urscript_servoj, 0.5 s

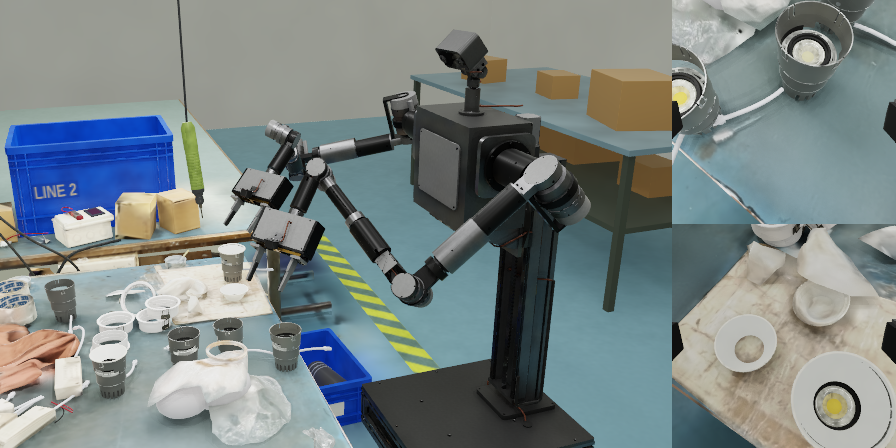R joints 164 -64 -139 -100 54 83 29, 673 -134 182, 65 39 -65, 50 -87 -1, 82. L joints -137 -98 145 -93 10 123 -81, 690 212 169, 54 37 -75, 60 -80 4, 82. Torso joints 495. Base. Head 8 40. Camera 1062 1721 870, -32 -88 -34, -94 34 0
servoj([2.8708, -1.1107, -2.4204, -1.7444, 0.9468, 1.4406, 0.5019]) # right
rq_move(0) # right
servoj([-2.3851, -1.7141, 2.5324, -1.6145, 0.1712, 2.1467, -1.4223]) # left
rq_move(0) # left
set_torso([0.495])
set_base([0.000, 0.000, 0.0000])
set_head([0.1427, 0.6987])

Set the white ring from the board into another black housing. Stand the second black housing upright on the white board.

servoj([-2.1129, -1.6978, 2.5913, -1.7513, 0.6653, 2.0632, -1.2743]) # left
set_base([0.000, 0.000, 0.0003])
set_head([0.1407, 0.6975])
